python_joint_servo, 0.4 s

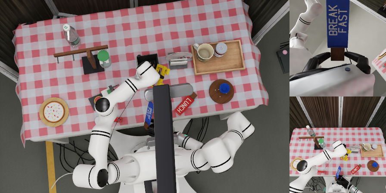R joints 26 -106 -17 -96 -84 59 90, 183 4 140, 14 82 55, 65 34 -68, 29, tips 2 74 129, 4 125 136, -8 89 82, -26 88 79, -46 93 78. L joints -100 -106 -73 -41 -64 87 74, 401 -79 178, -24 -78 -58, 45 44 -78, 62, tips -3 55 133, -3 136 141, 9 85 83, 27 86 78, 45 93 75. Camera 37 37 1814, 17 -2 -99, -14 -99 0
right.servo_j([0.449, -1.844, -0.301, -1.678, -1.462, 1.038, 1.574])
right.gripper.move(0.029)
right.move_thumb(0.002, 0.074, 0.129)
right.move_index(0.004, 0.125, 0.136)
right.move_middle(-0.008, 0.089, 0.082)
right.move_ring(-0.026, 0.088, 0.079)
right.move_little(-0.046, 0.093, 0.078)
left.servo_j([-1.741, -1.847, -1.266, -0.724, -1.115, 1.517, 1.285])
left.gripper.move(0.062)
left.move_thumb(-0.003, 0.055, 0.133)
left.move_index(-0.003, 0.136, 0.141)
left.move_middle(0.009, 0.085, 0.083)
left.move_ring(0.027, 0.086, 0.078)
left.move_little(0.045, 0.093, 0.075)

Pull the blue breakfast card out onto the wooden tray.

right.servo_j([0.463, -1.806, -0.310, -1.674, -1.491, 1.041, 1.622])
right.gripper.move(0.000)
left.gripper.move(0.017)
